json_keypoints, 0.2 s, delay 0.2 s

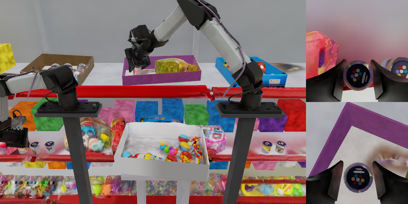R 445 117 401, 71 43 -57, 52 -85 1, 60. L 280 708 34, 79 -10 -61, -12 -99 0, 48. Camera -697 13 763, 90 1 -44, 1 -100 0
{"right": {"points": [360.2, 65.6, 469.0, 424.1, 150.9, 400.9, 465.7, 82.8, 401.3]}, "left": {"points": [185.2, 720.2, 107.2, 275.6, 674.8, 34.3, 283.9, 741.8, 34.2]}}

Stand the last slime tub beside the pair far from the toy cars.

{"right": {"points": [359.4, 65.1, 498.6, 429.8, 139.6, 430.6, 458.0, 93.7, 430.9]}, "left": {"points": [172.0, 719.6, 106.6, 261.5, 667.7, 33.7, 271.5, 747.4, 33.5]}}
